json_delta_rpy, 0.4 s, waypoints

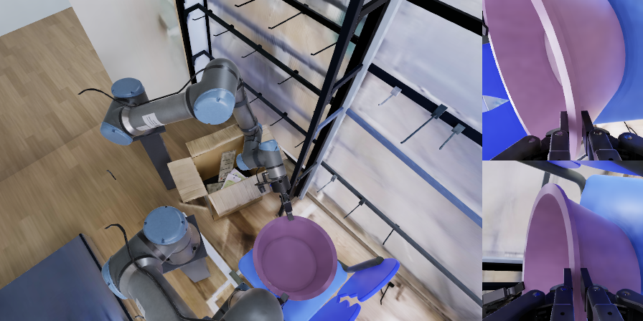R 278 -588 543, 83 40 -38, -24 -36 -90, 10. L 436 -331 532, -4 -86 -51, 22 49 -84, 14. Camera 108 -606 1639, 19 47 -86, 93 -38 0

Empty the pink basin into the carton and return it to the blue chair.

{"right": {"position": {"x": 0.9, "y": -1.5, "z": -4.6}, "rotation": {"roll": -0.2, "pitch": 0.0, "yaw": 0.1}, "grip": 0.00}, "left": {"position": {"x": -0.6, "y": -2.7, "z": -3.8}, "rotation": {"roll": -0.2, "pitch": 0.0, "yaw": -0.1}, "grip": 0.00}}
